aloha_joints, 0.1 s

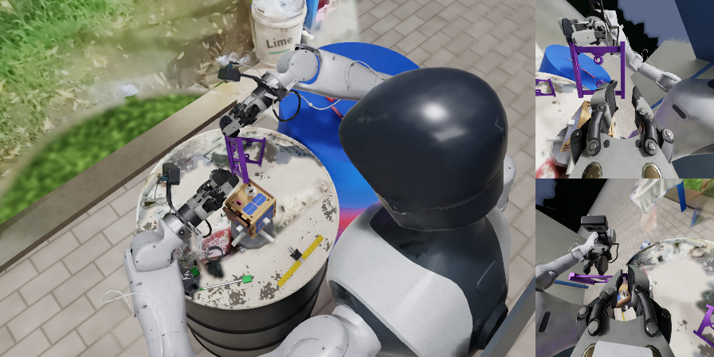R joints -8 -55 23 -70 34 -24 57, 528 -17 300, 7 97 -25, 72 -22 -65, 8. L joints 41 -47 -44 -84 -43 -48 -54, 420 68 302, -5 -98 20, -72 18 67, 23. Camera -13 398 1192, 36 -37 -86, -72 -70 0
[0.710, -0.813, -0.759, -1.473, -0.743, -0.838, -0.943, 0.19, -0.133, -0.956, 0.401, -1.216, 0.589, -0.421, 0.995, 0.07]

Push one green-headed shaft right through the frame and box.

[0.899, -0.688, -0.909, -1.587, -0.380, -0.849, -0.706, 0.20, -0.023, -1.219, 0.369, -0.914, 0.473, -0.598, 1.037, 0.00]
